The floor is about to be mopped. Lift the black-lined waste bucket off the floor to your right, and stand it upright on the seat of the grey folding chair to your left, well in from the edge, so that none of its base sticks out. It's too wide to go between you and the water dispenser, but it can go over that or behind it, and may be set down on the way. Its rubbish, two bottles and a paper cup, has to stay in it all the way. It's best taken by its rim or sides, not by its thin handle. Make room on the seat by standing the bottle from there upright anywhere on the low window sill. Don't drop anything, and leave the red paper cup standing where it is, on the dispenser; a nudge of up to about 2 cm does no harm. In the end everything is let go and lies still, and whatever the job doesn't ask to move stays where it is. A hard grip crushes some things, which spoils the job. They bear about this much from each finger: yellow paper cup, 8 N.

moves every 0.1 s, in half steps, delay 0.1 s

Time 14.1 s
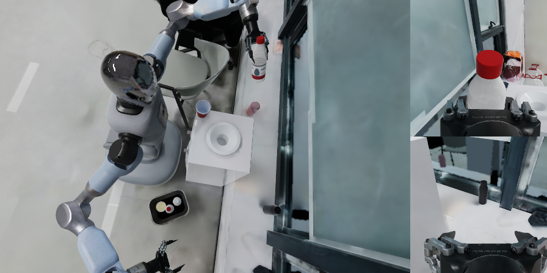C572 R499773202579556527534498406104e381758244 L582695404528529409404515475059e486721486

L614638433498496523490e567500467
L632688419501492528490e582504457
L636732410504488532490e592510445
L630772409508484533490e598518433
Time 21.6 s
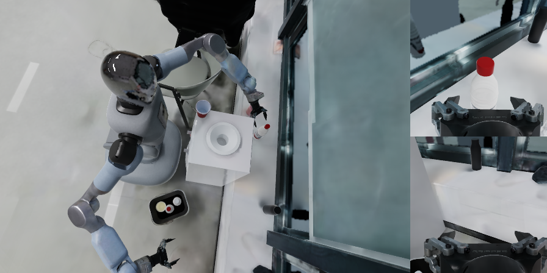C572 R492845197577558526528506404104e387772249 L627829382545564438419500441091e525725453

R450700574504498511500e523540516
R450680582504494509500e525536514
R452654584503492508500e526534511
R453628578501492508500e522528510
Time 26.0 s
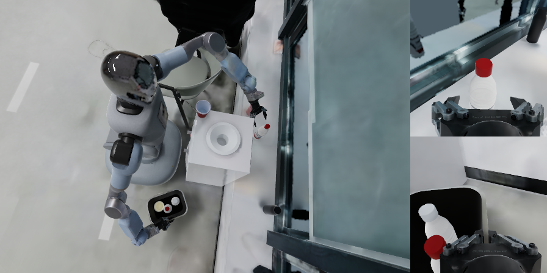C572 R484912230567565534535513407008e410792255 L625825383543566438418499442091e524720455

R554390474501488494492 L488404523512512510500
R562386474501484494492 L480390522515518514500
R576386472501482494492 L483374517516518511500
R580390471501484496492 L477380518519518513500
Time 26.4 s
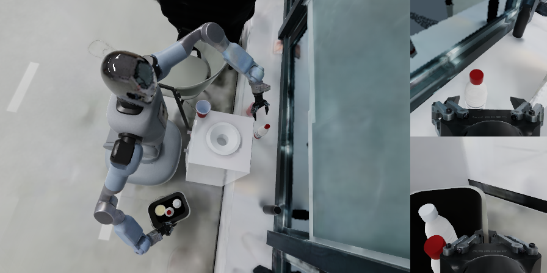C572 R493892225564565541544513411008e404784248 L620806388529576442413495451091e521708456

R583392475501484496492 L471384507516518509500
R586388478501484494492 L472386503514514508500
R584386483501486494492 L461396497511514506500
R583386485501488494492 L459398489511514504500
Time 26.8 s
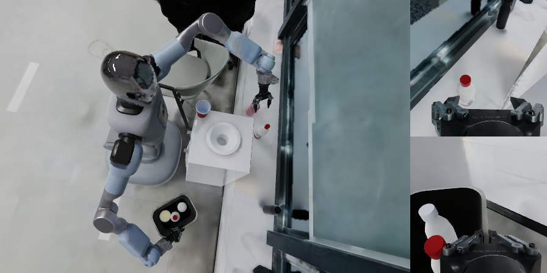C572 R506874220560565547552513416008e408777239 L612785388516584448408493462091e518694455

R578384492501490494492 L455404486509512503500
R576382494501490496492 L454404482506510501500
R573380499501490496492 L448410481504510501500
R571378501501492494492 L447412477504510499500e460436493
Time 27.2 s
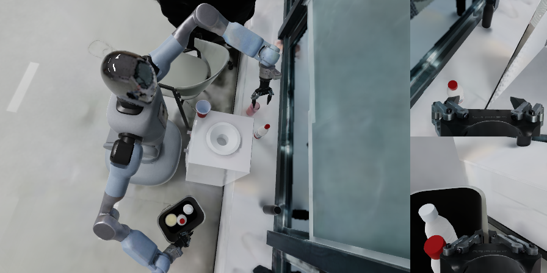C572 R518854217556565551557514419008e411770233 L602767385510587451406493468091e512682454

R566376506501494494492 L447416475502508498460e456434492
R564374507501494494492e516444465 L445416476499508496460
R563372509501494494492e516438463 L442420474497508496461
R556376508499494496492 L442420470497508496480e449452499
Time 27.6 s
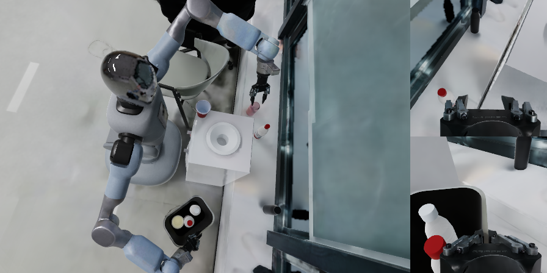C572 R529832217556564552559513421008e414761227 L591751380508587451404494473051e503672454

R551378513501496496492 L441420466495508495491e446448494
R553370513501496494492 L441422468497508494500
R552368515501496494492 L439426468495510495500
R548368516501498494492e516434475 L438424462493510493500
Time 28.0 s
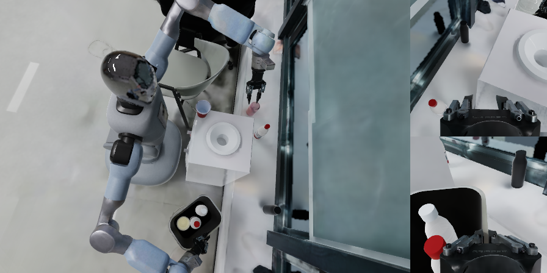C572 R537811218555565552560512421008e417751222 L579736374508585448402497479042e493664454

R544368516503498493492e514428477 L436422459490510492500e441464499
R539372515 L436424459488512492500e439460491
R535374516 L436428463492514491500
R536368518501500496492 L436428463491514494500
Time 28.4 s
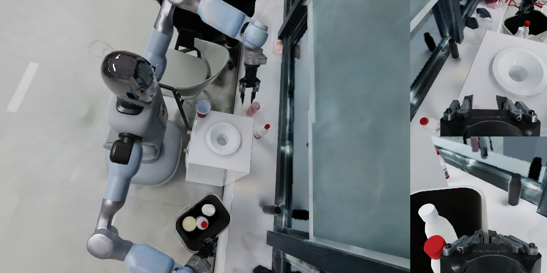C572 R545788219556564553560512421008e421738218 L567722366508581442401500487042e482658455

R533368516 L433424453488516492500
R533368516503500493492e515396491 L433424453486518492500e453482500
R528368511501500494492 L428424452484520493500e455482496
R525378512501500496492 L431426456486520490500
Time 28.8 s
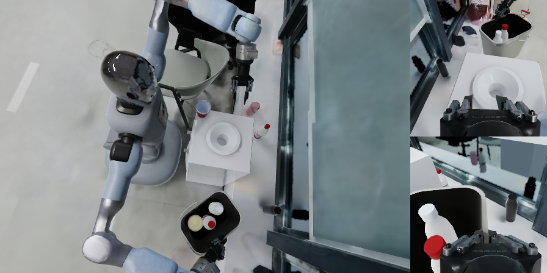C572 R551761220558563552559511420008e424719217 L552705355503574433400505501042e474656456

R520378511e514404508 L428424452486524490500
R520370511503502495492e515400514 L423420447484528493500
R517370503503504495492 L425420447482530493500
R515374505505504495492 L428420448482530491500
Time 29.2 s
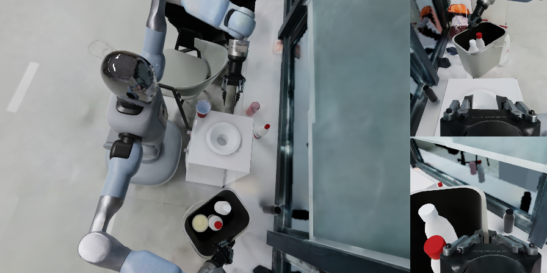C572 R555738221560561551557512419008e427702219 L536691345493567426403511520042e472655455

R513378506505502495492 L430422448482534493500
R511382504505502495492e516426523 L430424450483536495500
R509400503505502495492e513430524 L445436455485532497500
R504416499 L452446462487528496500
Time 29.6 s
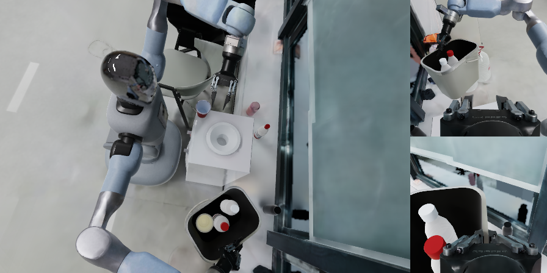C572 R557721221562559551555513418008e430692221 L524678336478559423409517538042e475654454

R500436500503500495492 L464458470489522498500e535508492
R503444504505500495492 L471466477492518499500e536510496
R501462508505500495492e503472514 L486480488494510501500
R502474510e500476512 L497490496
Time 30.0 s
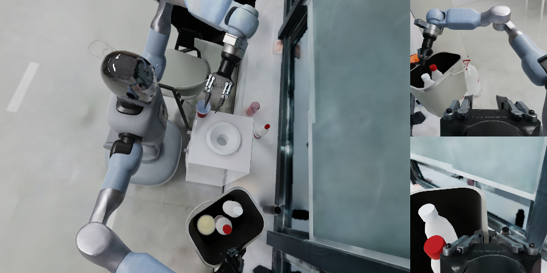C572 R557713220564558551555513417008e431686224 L518672332469556423414519548042e480655452

R499486506 L500494500
R500486510 L500494500
R500484510 L500496500
R499488508
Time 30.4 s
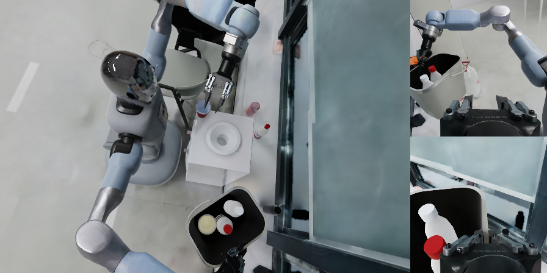C572 R557712220564557551555513417008e431684225 L518672332469555423415520548042e480655452

R499490506
R501494504
hold
hold
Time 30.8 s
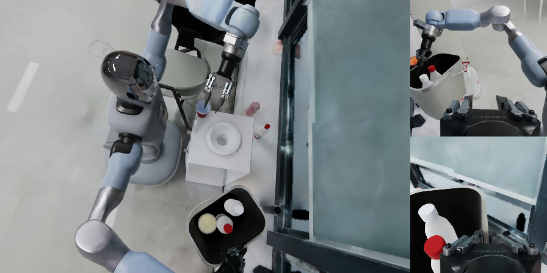C572 R557711221564557552555513418008e432683225 L518672331469555423415520548042e480655452

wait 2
R503490514498496500492e505488505
R512460553495490497492e512462520
R523422604493482493492e517432540
R528402655489474494492e526408562
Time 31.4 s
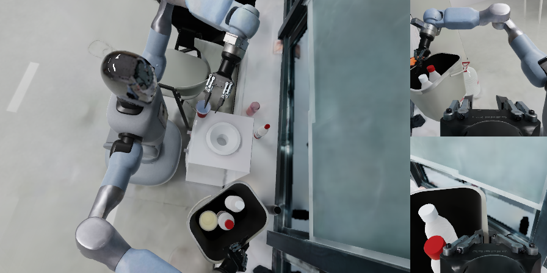C572 R559703231562556555561510421008e434675231 L518672332469555423415520548042e480655452

R527402694487468494492e532394584
R522418724487466496492e533390604
R514444731488468500492e534396618
R504470725489470504492e533410624
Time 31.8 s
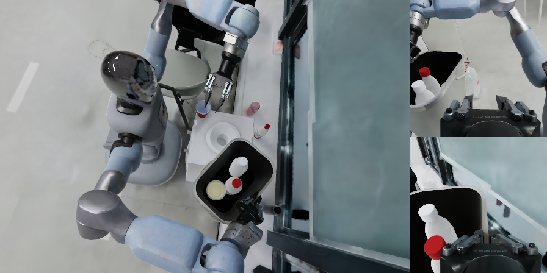C572 R564684276549559564578502438008e440656249 L518672332469555423415520548042e480655452

R499492706491474504492e530428623
R496510669493480505492e524446609
R494520623493488505492e518464586
R496516570494494503492e509482551
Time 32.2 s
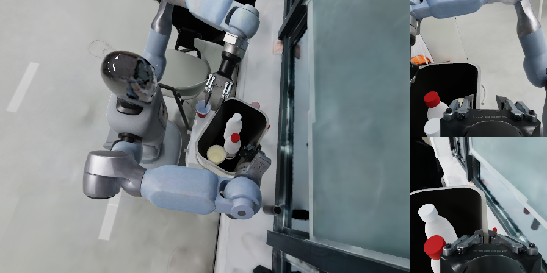C572 R563683313537563568587502451008e445643270 L518672332469555423415520548042e480655452

R500508520e504494520
hold
R503498493
R503496495
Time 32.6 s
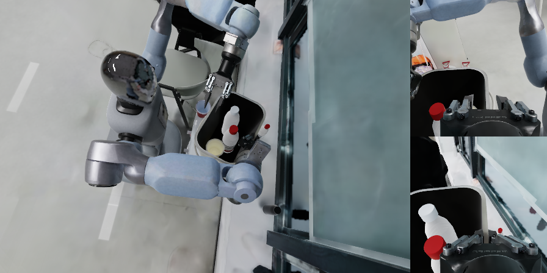C572 R563685316536565567587502452008e446641275 L518672332469555423415520548042e480655452

R503496495
R501498496
hold
hold
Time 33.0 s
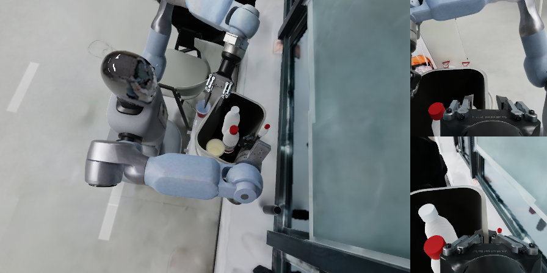C572 R563684316536564567587502451008e446641275 L518672332469555423415520548042e479654450

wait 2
L494510491502502500500e490488490
L483538473508504497500e467464461
L476572458513502494500e436440430
L481586461513496494500e413434414
L498576480509492492500e412446418
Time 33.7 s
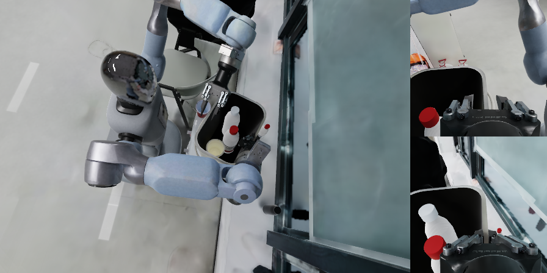C572 R563684316536564567587502451008e446641275 L514682324469559425416520551042e472647442

L508550497507490493500e435468443
L507522503504492497500e469486475
L502506502
L502504502
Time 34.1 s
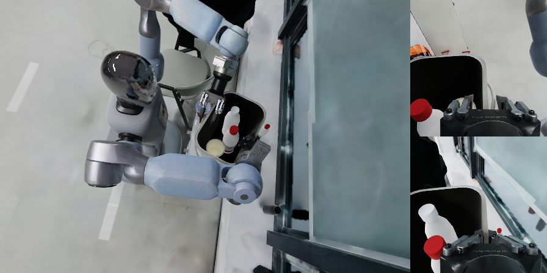C572 R563684316536564567587502451008e446641275 L515687323474561425415522548042e462642433

L500504500
L500504500
hold
hold
hold
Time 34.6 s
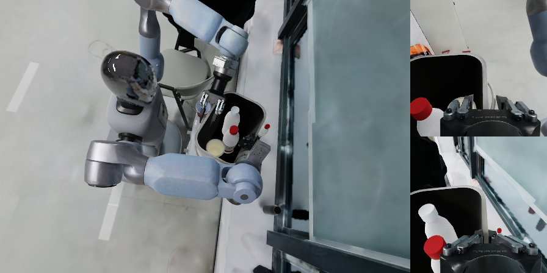C572 R563684316536564567587502451008e446641275 L515688323474561425415521548042e462641433

hold
L500500500500500500460
L500500500500500500460
L500500500500500500470
L500500500500500500490
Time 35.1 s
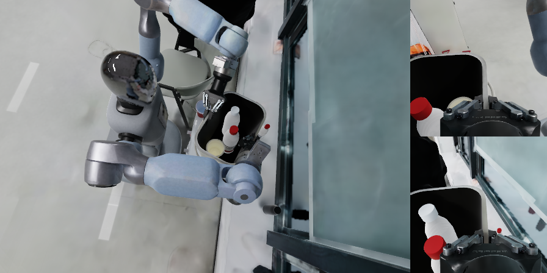C572 R563684316536564567587502451008e446641275 L515688323474561426415521547008e462641433

L500500500500500500492
L500500500500500500492
L500500500500500500492
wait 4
R502500500500500502534
R502500500500500502534
R502504500500500500528 L502496500
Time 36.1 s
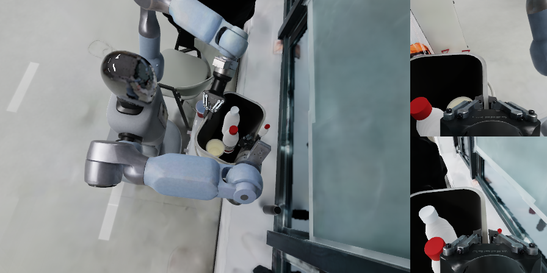C572 R563683316537564568587502451032e446641275 L515689324474562426415521548008e462641433

R498506500500500500510 L502492498
R498504500 L502494498
L502494498
L502494498
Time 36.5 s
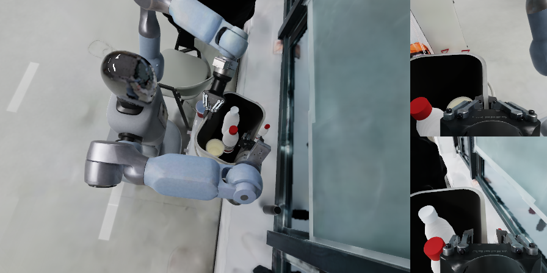C572 R563684316536564568587502451042e446642274 L515689324474562426415521548008e462641433

L502496498
R494482491504500497500
R490464479508500497500
R484440466511500494500
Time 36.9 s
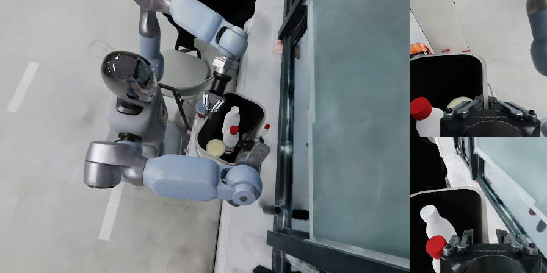C572 R562681314537562569587502451042e445642272 L515688323474562426415521548008e462641433

R481428461513500492500e476520447
R480422457515502491500e473524442
R479420461517500491500
R488452478509500492500
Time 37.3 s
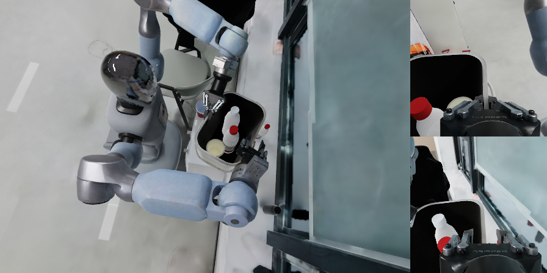C572 R558667306540553575587503452042e441645265 L515688323474562426415521548008e462641433

R497484492
hold
hold
hold
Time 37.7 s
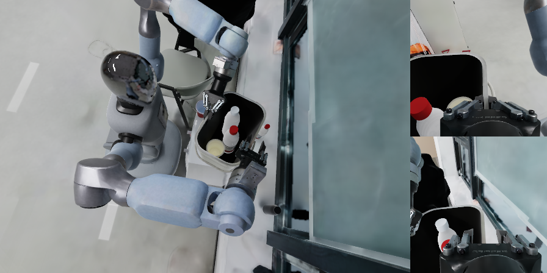C572 R557665305541551576587502451042e440646263 L515688323474562426415521548008e462641433

hold
L503500506e498500500
L516502519504494499492e490500502
L536506542506484497492e476498502
L553506566507476495492e460498505
L561506589509470496492e450500507
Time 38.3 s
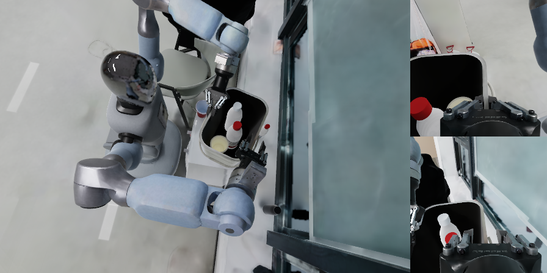C572 R557665305541551576587502451042e440646263 L522688330482564425411522540008e458641433

L565506612511464496492e443502508
L567504632509460496492e433504510
L560498652508456497492e427508511
L551498670506452499492e421512512
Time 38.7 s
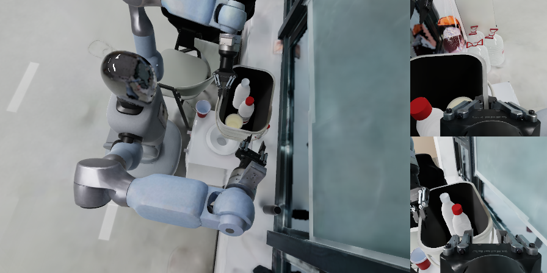C572 R557665305541551576587502451042e440646263 L535689355503569428404522517008e446642435

L537496682502448500492e417516513
L522496689498448502492e415520513
L502500691494448503492e417526513
L487506687491450504492e417530513
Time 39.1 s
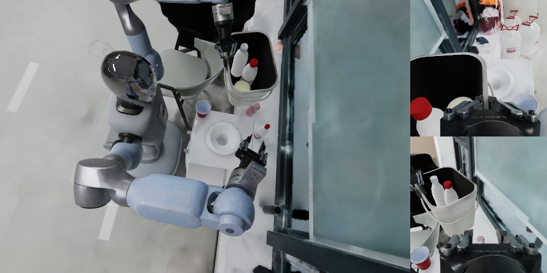C572 R557665305541551576587502451042e440646263 L541688392528569433404521482008e430646438

L470514680489452506492e421532512
L457522668485454507492e426534509
L448526650483458505492e430536509
L444532630483464507492e436536508
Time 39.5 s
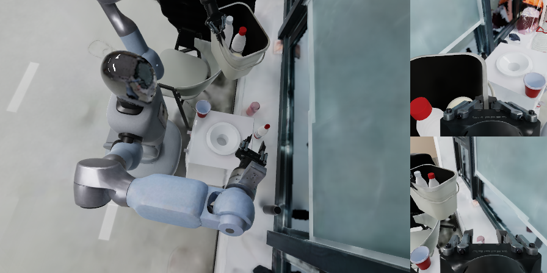C572 R557665305541551576587502451042e440646263 L535692426546564439414515450008e416652440

L444536608483470507492e447534508
L449536587483474505492e454532506
L453534565485478505492e462528503
L464526545489486504492e472520501
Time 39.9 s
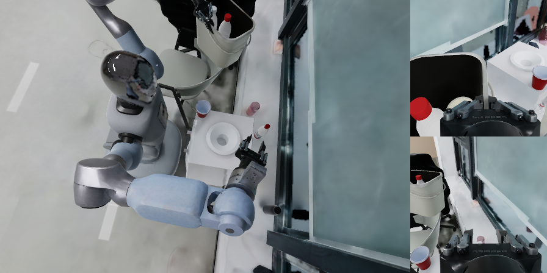C572 R557665305541551576587502451042e440646263 L525699445556559442425505434008e407658442

L476516525492492503492e484512501
L487508508e492506499
L494502499
L495502497
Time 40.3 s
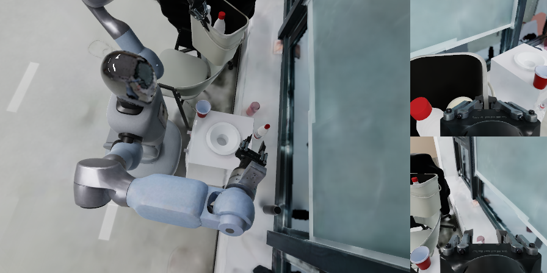C572 R557665305541551576587502451042e440646263 L523700449557558442428502431008e405660442

L495502497
L495502497
L495502497
L495502497
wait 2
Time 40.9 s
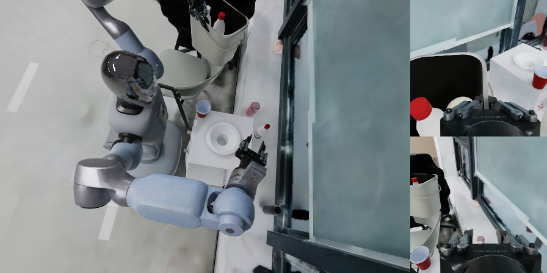C572 R557665305541551576587502451042e440646263 L522701448557558442427502431008e404660442

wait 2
L496506509e496504501
L483520530504494499492e482514499
L464538561508488499492e463528499
L444558585511482496492e448542495
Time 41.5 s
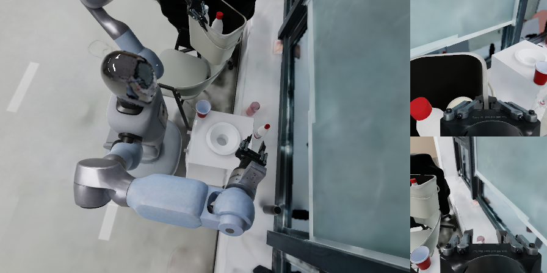C572 R557665305541551576587502451042e440646263 L518705454559560446430504429008e400663442

L427580603511478496492e436558493
L411602606510476498492e428572495
L401624601508476499492e426586493
L396646586506478499492e425598491
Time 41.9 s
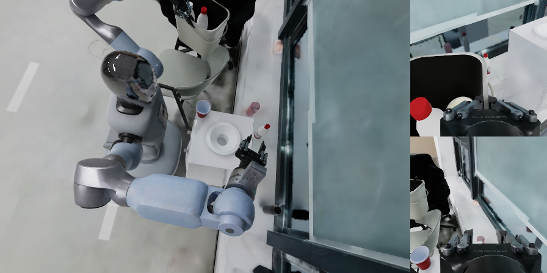C572 R557665305541551576587502451042e440646263 L501726476566565462442512419008e388677440

L400666565502482502492e431608490
L411680537498488500492e437616491
L428684507496492499492e447620487
L445684477496498499492e456620484
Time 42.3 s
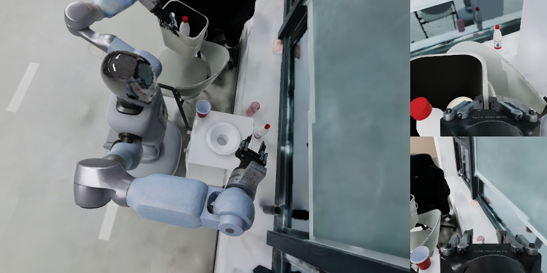C572 R557665305541551576587502451042e440646263 L481762487568567471451512414008e375698438

L467672453493504497492e467616486
L489654437491506496492e477608486
L504630430493508495492e485596486
L512602433495510495492e492578487
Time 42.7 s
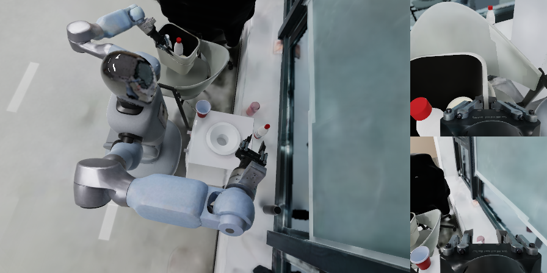C572 R557665305541551576587502451042e440646263 L475795477567566466449509415008e370719435

L516570444497508494492e497558492
L516538465497506494492e499534496
L511512482e500514500
L505500495
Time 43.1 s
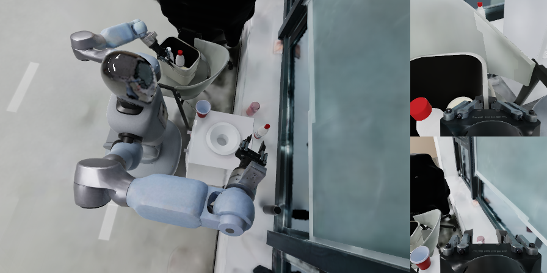C572 R557665305541551576587502451042e440646263 L477805470568563462446509416008e369728434

hold
hold
L504498497
L504498497
L504498497
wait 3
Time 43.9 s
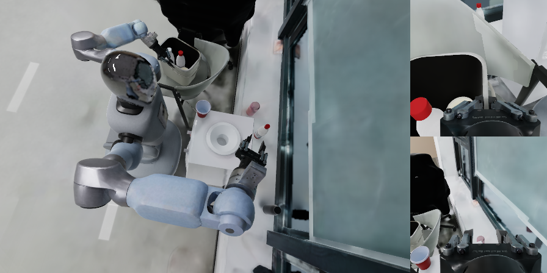C572 R557665305541551576587502451042e440646263 L477805469568563462445509417008e369728434

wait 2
L500504502
L500508502
L500508500e504472513
L500510500e505466515
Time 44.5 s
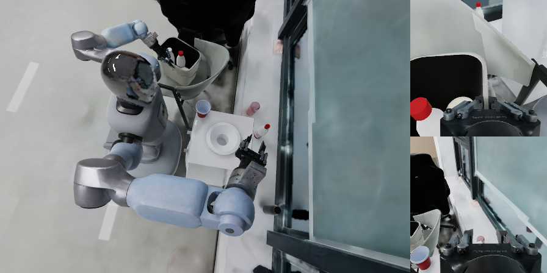C572 R557665305541551576587502451042e440646263 L478806470568563463445510417008e369727435

L494514499
L494514499
L496512501
L500510502e504476513
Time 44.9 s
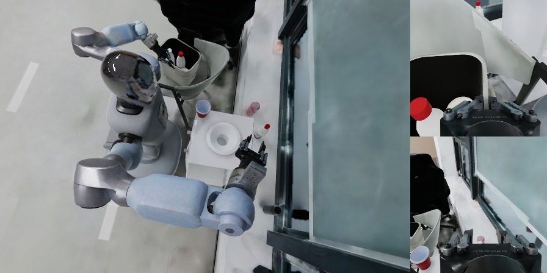C572 R557665305541551576587502451042e440646263 L477808469568563462445509417008e370724437

L500508502e504476513
L494506499
L494504499
L494504501
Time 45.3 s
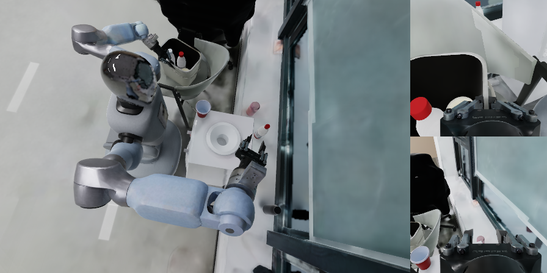C572 R557665305541551576587502451042e440646263 L477808469568563462445510417008e371722439

L494504501
L496504501
L496502501
L496502501
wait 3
L498502500500500502534
L500502500500500502534
L500500500500500500528
L500500498500500500510
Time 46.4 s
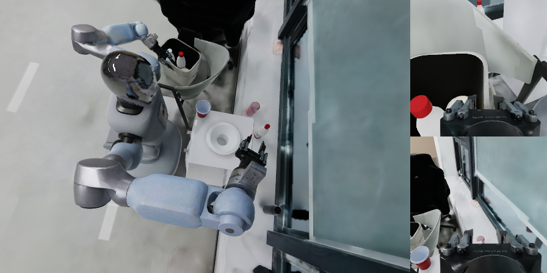C572 R557665305541551576587502451042e440646263 L477809470568563462445509417039e371721438

hold
hold
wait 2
L492482503497500496500
L481464509497502492500
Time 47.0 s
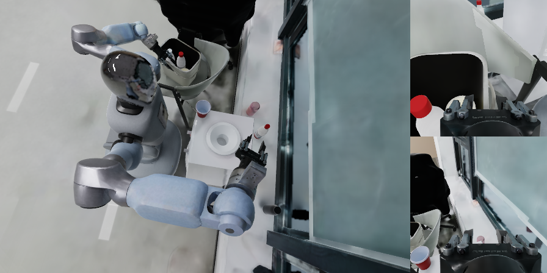C572 R557665305541551576587502451042e440646263 L476806469569561461445509417041e370720438

L466446525496500491500
L459434530494500489500e504448501
L453430533492500487500e509438506
L449434532492500489500
